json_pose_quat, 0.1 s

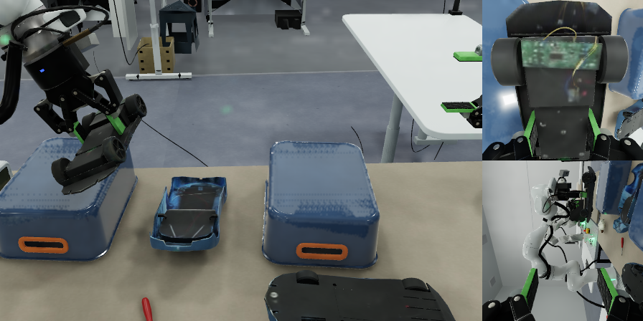R 569 -307 303, 2 100 0, 0 0 -100, 76. L 645 240 185, -1 -43 -90, -6 -90 43, 62. Camera -85 34 571, 86 -3 -52, -4 -100 0
{"right": {"position": [0.569, -0.307, 0.303], "rotation": [0.707, -0.707, 0.008, -0.008], "gripper": 0.076}, "left": {"position": [0.645, 0.240, 0.185], "rotation": [0.221, 0.975, -0.030, 0.000], "gripper": 0.062}}

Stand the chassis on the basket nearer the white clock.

{"right": {"position": [0.569, -0.315, 0.305], "rotation": [0.706, -0.708, 0.008, -0.004]}, "left": {"position": [0.653, 0.258, 0.177], "rotation": [0.169, 0.985, -0.035, 0.001], "gripper": 0.021}}
